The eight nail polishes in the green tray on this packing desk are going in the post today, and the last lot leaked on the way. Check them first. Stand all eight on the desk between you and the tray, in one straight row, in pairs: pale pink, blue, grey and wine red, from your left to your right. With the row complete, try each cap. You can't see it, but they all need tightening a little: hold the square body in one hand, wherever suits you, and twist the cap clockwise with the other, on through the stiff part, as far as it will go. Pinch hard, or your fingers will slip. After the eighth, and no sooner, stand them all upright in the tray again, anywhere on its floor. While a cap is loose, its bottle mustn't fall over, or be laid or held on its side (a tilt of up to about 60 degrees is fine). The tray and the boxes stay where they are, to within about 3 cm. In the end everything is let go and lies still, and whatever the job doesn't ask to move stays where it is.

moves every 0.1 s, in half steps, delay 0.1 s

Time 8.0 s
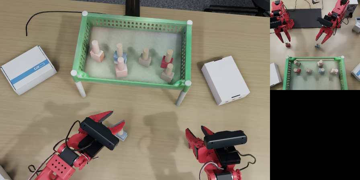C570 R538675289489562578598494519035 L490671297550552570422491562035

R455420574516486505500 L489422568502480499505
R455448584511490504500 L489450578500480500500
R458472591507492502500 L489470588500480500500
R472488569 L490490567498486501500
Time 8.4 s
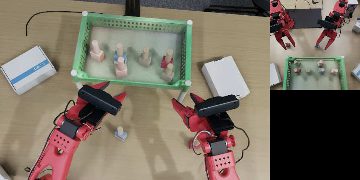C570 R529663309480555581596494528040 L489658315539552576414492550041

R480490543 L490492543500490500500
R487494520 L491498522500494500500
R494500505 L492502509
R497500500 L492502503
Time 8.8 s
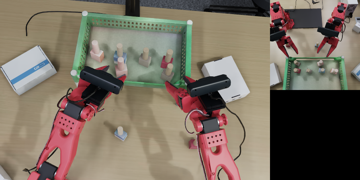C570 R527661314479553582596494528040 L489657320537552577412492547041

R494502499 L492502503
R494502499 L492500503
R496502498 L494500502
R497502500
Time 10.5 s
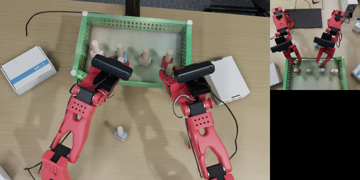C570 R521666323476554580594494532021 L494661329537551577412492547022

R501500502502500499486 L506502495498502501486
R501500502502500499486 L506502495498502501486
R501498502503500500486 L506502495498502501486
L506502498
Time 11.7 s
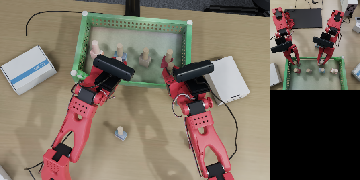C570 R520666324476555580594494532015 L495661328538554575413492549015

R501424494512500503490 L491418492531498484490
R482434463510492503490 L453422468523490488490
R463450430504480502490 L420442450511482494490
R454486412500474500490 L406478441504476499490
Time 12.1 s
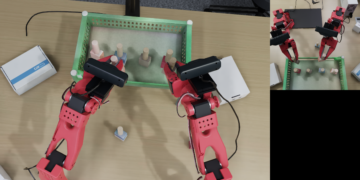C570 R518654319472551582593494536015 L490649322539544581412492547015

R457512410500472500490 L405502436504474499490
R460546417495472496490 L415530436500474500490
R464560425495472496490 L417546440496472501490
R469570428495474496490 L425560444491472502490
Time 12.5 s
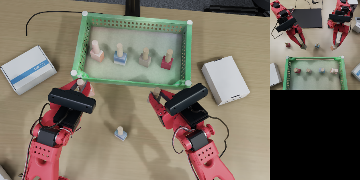C570 R509660299455553572582494556015 L470655307522547586405491529015

R470574433496472498490 L430570447490470503490
R478584451496480498490 L446586461491474502490
R486592468499486498490 L458596471493478500490
R495588484499492498490 L476590488497488500490
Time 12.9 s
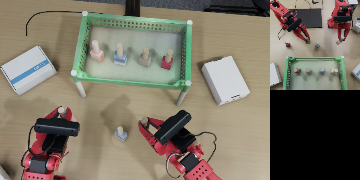C570 R504675289446555564573494568015 L460670298508554583402491515015

R498576494 L491578502504494499490
R500578497 L495574504506496498490
R502580496 L496572501
R500552497 L497546502506498498490
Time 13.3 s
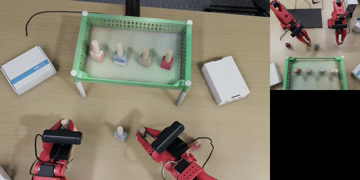C570 R504692287444554563572495569015 L458689297506556583401491513015

R499526498 L496520505
R498508501 L496506505
hold
hold
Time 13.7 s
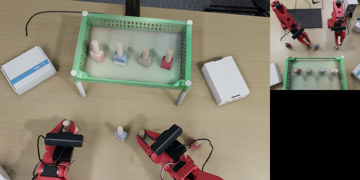C570 R504697287444554563572495569015 L458692298506552585401491512015

hold
hold
hold
hold
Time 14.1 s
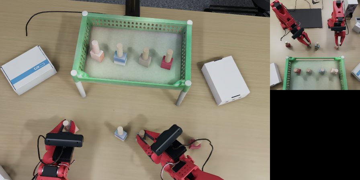C570 R504697287444554563572495569015 L458692298506552585401491512015

R500500500500500500518 L497500500500498500518
R499500498500500500518 L497500500500498500518
R500500500500500500514 L499500498500498500514
hold
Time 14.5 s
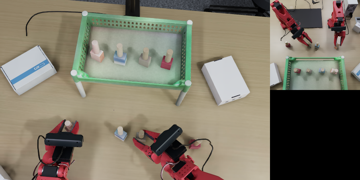C570 R504697287444554563572495569030 L458693298505552585401491511031

hold
hold
hold
R508488504500504500500 L494488499500496500500
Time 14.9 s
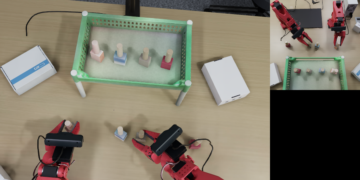C570 R504697287444554563572495569031 L458693298505552585401491511031

R516478508500508500500 L489478496500494500500
R521468494499506498500 L489460486498494501500
R525460484 L492452476496496501500
R519440516505512506500 L513430510504508499500
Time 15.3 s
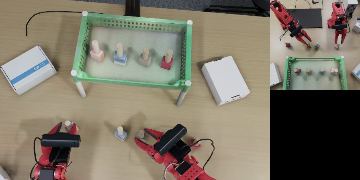C570 R506691287444553564573494568031 L456689295502556583401492508031

R516426551511522512500 L535416546509518498500
R512408569516524515508 L544406562512520499508
R511406572514522515508 L543398568513518498508
R513414580512524513508 L546406578513516498507
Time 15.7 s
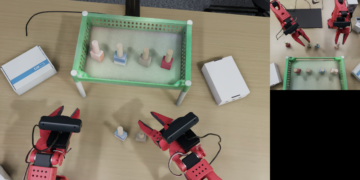C570 R509674297450542576582494557036 L461671304509553584402492516036

R514426592511524512500 L548420587510514497500
R516456601506522508500 L545450594506512498500
R516478605502520503500 L544472599504510499500
R512490576498514501500 L536488571502508499500
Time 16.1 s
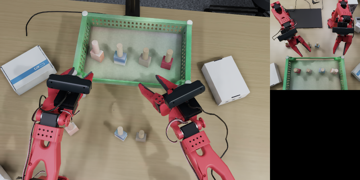C570 R511662317461533586590495543041 L469658323516548586403492523041

R510490547501510502500 L525490544504506499500
R507494522 L516492521
R505504506 L511500504
L509498498
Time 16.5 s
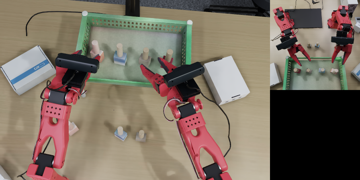C570 R512661326465532588592495538041 L472657332518547587403492524041

R503504500 L509500498
R503504500 L509502498
R503504500 L509502498
R503502500 L504500499
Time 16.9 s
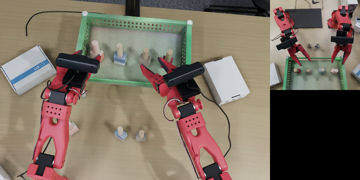C570 R512661326465532588592495538041 L473656332519547586403492525041

hold
hold
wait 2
R491508514500500500500 L505510516
R480518530500498500500 L510518533
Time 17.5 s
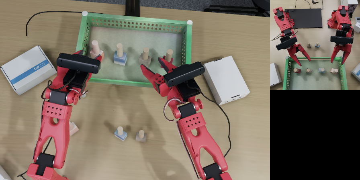C570 R511661327465533588592496538041 L473657333519547586404492526041

R471524534500496500500 L516520541
R464518535501494502500 L521514544504504499500
R471508522 L518508527504504499500
R476496505503494500500 L513498510508502497500
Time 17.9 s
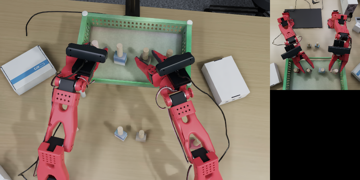C570 R508667335465535587592496538041 L477662340520548585404493527041

R487492500504496502460 L507496502506502498460
R493498498501498502460 L501494502504500499460
R493502498500498500472 L500494500503500500473
R494494499503498500486 L498490501504500499485
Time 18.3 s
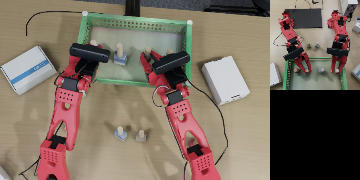C570 R506667335464535586592496540014 L478663341521548585404493528016

R496494498503498500487 L498494501502500499485
R495492496503498500487 L498494501502500499485
R496496498 L500492500
R496496498 L500494500
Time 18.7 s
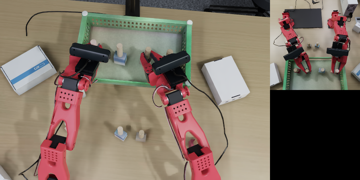C570 R506667335464535586592496540014 L478663341522547585404493528016

L500496500
hold
hold
hold
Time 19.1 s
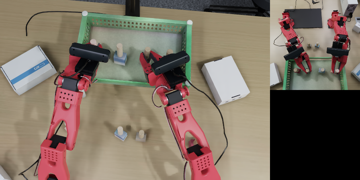C570 R506667335464535586592496540014 L478663341522547586404493528016

hold
hold
R500482497505500504490 L498482497506500498490
R502464493511500504490 L497466492510500497490
R505444474506498501490 L494442472510500497490
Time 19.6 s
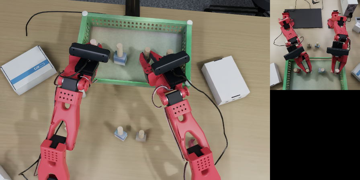C570 R506665334463534587591496540014 L478660341522545587404493528016

R509430456 L492428456510500497490
R512440433500496500490 L487442432507502500490
R511478454 L491478454
R510492447497496500490 L492488449
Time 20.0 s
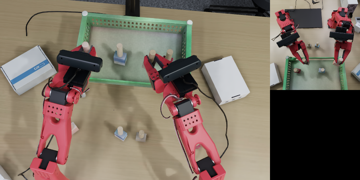C570 R507652324461531586591497542014 L475648330523540589404492528016

R518498417497494500490 L484494419
R519498398504490502490 L481498402504502499490
R519540408499490498490 L483534410498502501490
R516568418495490496490 L484560419494504502490
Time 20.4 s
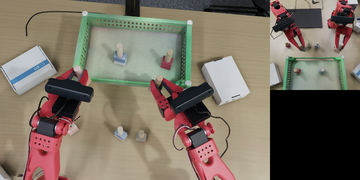C570 R511653306456532584588497548014 L472648313523540589405491529016

R514576425496490498490 L487576430491504502490
R513578430497488500490 L490582440491504502490
R509594448496490498490 L493596458493502500490
R506600465499494498490 L495598474497502500490
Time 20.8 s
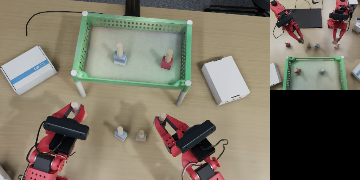C570 R514669290450534579584497555014 L469665299524546585406491532016

R504594482 L499592488
R502584496 L502582499
R500580500 L502578499
R500578500 L502578499
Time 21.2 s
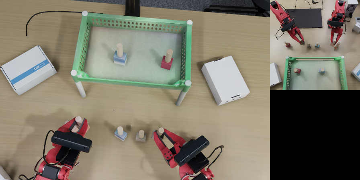C570 R514687287447533578582497557014 L469684296525548584406492532016

R503546498 L500544500
R503526498 L499522498494500502490
R501518502 L502520499491500502490
R501512502 L502514499494500502490
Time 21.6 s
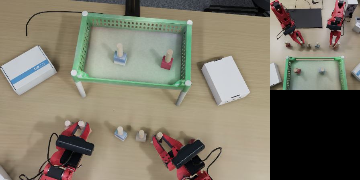C570 R515698285448537577582498557014 L469693296525550583406492533016

R501498504 L501504502
R500498503
hold
R500498503 L501496502
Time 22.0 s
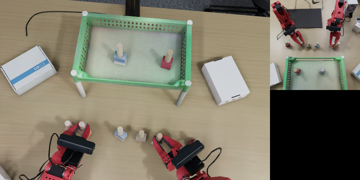C570 R515698286448536577582498557014 L469694296524552582406492533016

L501496502
hold
R501500502500500500519 L500498500502500499517
R501500502500500500519 L500498500500500500518
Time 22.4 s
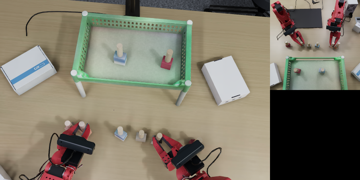C570 R515698286447535577582497557015 L469694296524551582406492533016

R500500500500500500515 L500500500500500500514
L499506498
L500504497
hold
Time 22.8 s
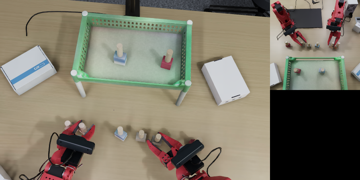C570 R515697286447534578582497557032 L469692296525549584406492533031

hold
R510490503499504498500 L490492497499494498500
R518478504496508498500 L481482494499490498500
R519474496492508496500 L481468484496492501500
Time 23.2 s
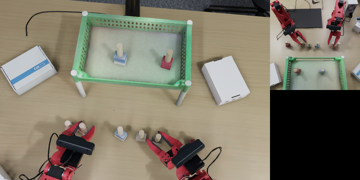C570 R515694287449534579583497555032 L468691295524550583406492532031

R514482489495504496500 L487474490497494502500
R514478485496502498500 L489468488497496502500
R512486486493502498500 L489480488494496502500
R510464517495510496500 L512458516506502498500
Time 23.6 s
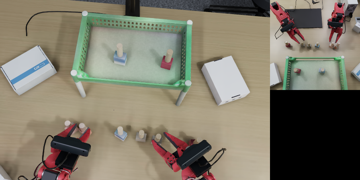C570 R518689284451537579584496554032 L466687292522554581405492530031

R514444542491516494500 L530440537509510496500
R512424553492518496506 L539422548515510494506
R514422555490516493506 L538418551515510494506
R514422559492516493506 L540418553515508494507
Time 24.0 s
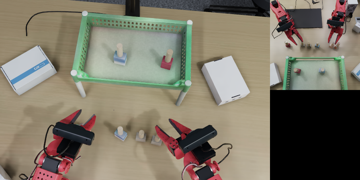C570 R520677293461544581589496545035 L472674300527548583407492535035

R514424559491516494500 L540420557514508492500
R516436571492516496500 L543432568512506493500
R518448581498516497500 L545448576509504496500
R518472584499516498500 L540468580506502495500
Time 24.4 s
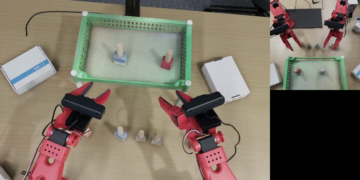C570 R523663308472551582594495535039 L481659314533541585408493539040

R516486585500514500500 L538482581
R513496560497510500500 L527492560
R510494537500506500500 L516492535
R506496518 L509494516
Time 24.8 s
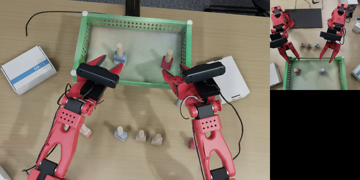C570 R525660323479551583596495527039 L487656328535537586408493540040

R504502505 L502502503
hold
R502504499
R502506499
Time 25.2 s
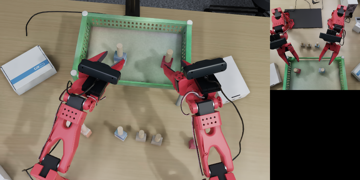C570 R525660324480551584596494526039 L488656329535537586409493540040

R502504499
R502504499
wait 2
R494508515 L508508517
R486518531500498500500 L514518532
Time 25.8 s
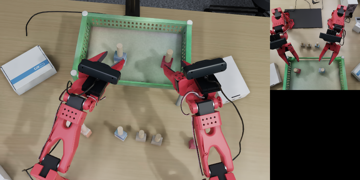C570 R525661325480552583596494526039 L488656331535536586408494540040

R477520540504496502500 L522524536498502501500
R468516541510494503500 L529520538
R475508526510496503500 L524510525503504500500
R480498510507496502500 L514500509
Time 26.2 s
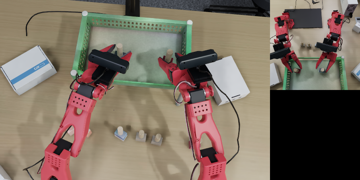C570 R523666333479551584596494527039 L493661338536539585409494541040

R488494504507498502460 L506496501503502500460
R492496499504498502460 L504502499498502501460
R493500498500498500474 L500502500498500501474
R496492501504498502486 L500504500501500502489
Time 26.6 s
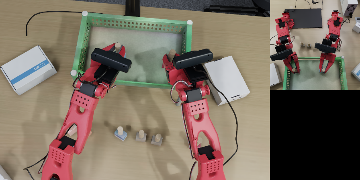C570 R521667334478550584596494528014 L494660338537537585410494542012

R496494501501500502487 L500504500501500502489
R494492499504498502487 L500506500498500501489
R496494498
R497496500
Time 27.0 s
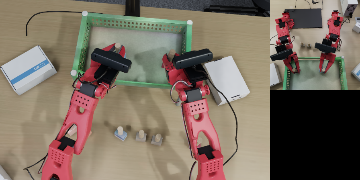C570 R521667334478549584596494529014 L494660338537537585410494542012

R497496500
R497496500
hold
hold
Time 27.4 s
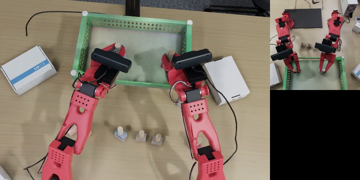C570 R520666334477549584596494529014 L494660338537537585410494542012

hold
hold
R502484496503500500490 L498484497504500499490
R501466492510500503490 L498464494509500496490
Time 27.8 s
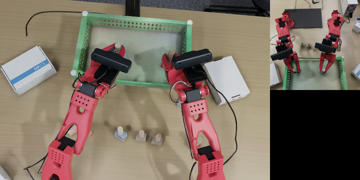C570 R520666334477548585596494529014 L494660338537537585410494542012

R505442474510500503490 L494444475508502497490
R509432456 L489424456508502497490
R514444432501498502490 L484422429511504494490
R517456412 L478444411506506498490
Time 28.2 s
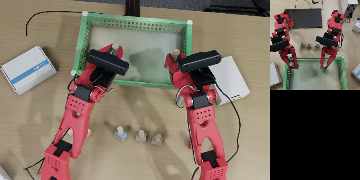C570 R522655326477545586596494529014 L492652331538536585410494543012

R518494404499496498490 L478482404503508500490
R517518402 L476496401503508498490
R517544410494496499490 L479524408502508499490
R516558418494496499490 L479544418502508499490
